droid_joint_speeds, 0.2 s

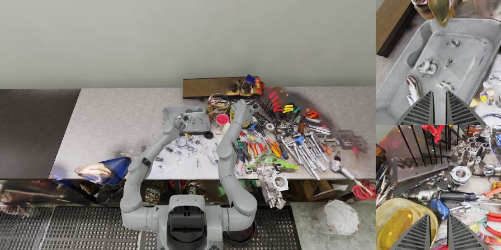R joints 19 16 57 -54 -5 -46 -60, 718 -449 161, 28 -44 -85, -91 -39 -10, 29. L joints 1 16 49 -80 15 65 -43, 724 44 103, 54 -20 -82, -77 -51 -39, 20. Camera -126 -15 1429, 53 2 -84, 1 -100 -2

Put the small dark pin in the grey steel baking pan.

[0.17, 0.03, 0.44, 0.12, -0.13, 0.34, -0.08, 0.76, -0.39, -0.08, 0.74, -0.03, 0.26, 0.18, -0.31, 0.82]
